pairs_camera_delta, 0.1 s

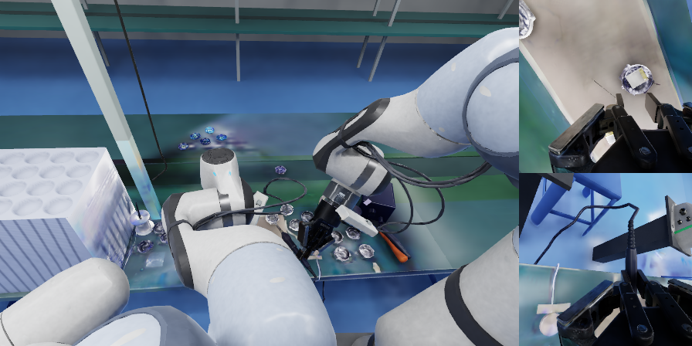R 120 229 697, -52 85 5, -74 -42 -52, 16. L -102 203 774, -4 70 71, -33 66 -67, 35. Camera 742, 4 -71 -70

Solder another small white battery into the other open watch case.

R: position x=+0 y=+0 z=+0 rotation rx=+0.1 ry=+0.1 rz=+0.0 grip=-16 | L: position x=-34 y=-17 z=+16 rotation rx=-0.3 ry=-7.5 rz=-7.4 grip=+1
